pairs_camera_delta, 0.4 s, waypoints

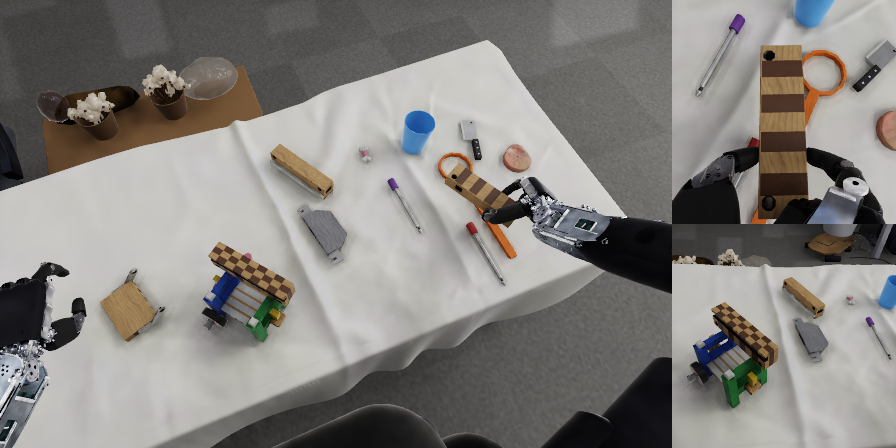R 296 -41 792, -32 1 95, 68 -69 24, 37, tips 28 11 145, 17 70 142, 2 26 75, -14 30 76, -32 34 79. L -389 93 631, -4 -28 96, -28 -92 -28, 37, tips -15 18 141, -5 78 137, 6 33 70, 22 35 69, 39 39 69. Camera 764, 1 -45 -89

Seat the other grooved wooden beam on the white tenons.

R: position x=-63 y=+11 z=-30 rotation rx=+10.1 ry=-9.2 rz=-26.3 grip=-37 thumb thumb_x=+0 thumb_y=+0 thumb_z=+0 | L: position x=+108 y=-39 z=-10 rotation rx=-10.9 ry=+11.3 rz=+6.5 grip=+6 thumb thumb_x=+0 thumb_y=+0 thumb_z=+0 index index_x=+0 index_y=+0 index_z=+0 ring ring_x=+0 ring_y=+0 ring_z=+0
